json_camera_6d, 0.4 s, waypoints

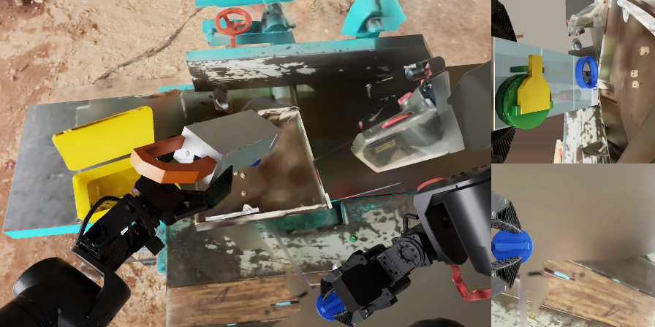R 160 263 684, -36 62 70, -49 -76 42, 31. L -48 -30 673, 65 -62 44, -76 -57 31, 86. Camera 757, 0 -48 -88
{"right": {"position": [0.160, 0.263, 0.684], "rotation": [-0.790, 0.192, -0.582, -0.495, -0.760, 0.421], "gripper": 0.031}, "left": {"position": [-0.048, -0.030, 0.673], "rotation": [-0.060, 0.535, 0.843, -0.757, -0.575, 0.310], "gripper": 0.086}}

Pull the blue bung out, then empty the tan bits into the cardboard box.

{"right": {"position": [0.159, 0.262, 0.683], "rotation": [-0.789, 0.193, -0.583, -0.495, -0.761, 0.419], "gripper": 0.032}, "left": {"position": [-0.057, -0.034, 0.671], "rotation": [0.041, 0.599, 0.800, -0.802, -0.457, 0.384], "gripper": 0.045}}
